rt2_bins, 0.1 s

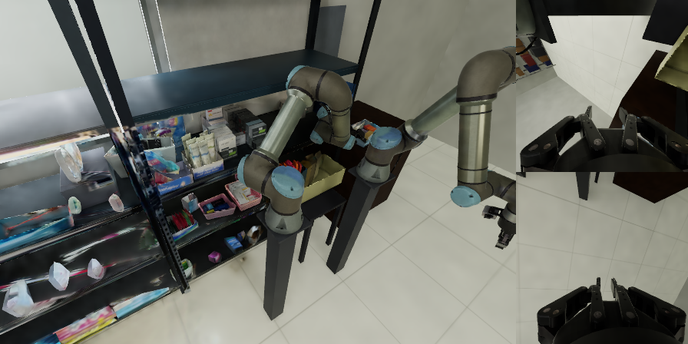R -523 -416 -46, -15 -26 -95, 21 -95 22, 24. L 222 -451 14, -43 -68 -60, 79 4 -61, 60. Camera -482 711 785, 65 -42 -64, -54 -84 1

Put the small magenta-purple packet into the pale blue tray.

0 128 128 128 128 128 128 185 127 130 122 128 128 128 81
